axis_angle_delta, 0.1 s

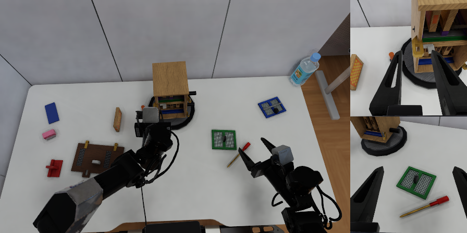R 285 -259 178, 88 39 -26, 38 -92 -10, 83. L 409 45 190, 94 -2 -34, -2 -100 -1, 36. Camera 72 -12 879, 42 -1 -91, -5 -100 -1

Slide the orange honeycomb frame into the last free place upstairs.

right gripper: 8.3
left position: -1.4 3.3 -0.3; rotation: -0.79 -0.43 -0.45 1.3; gripper: 3.6
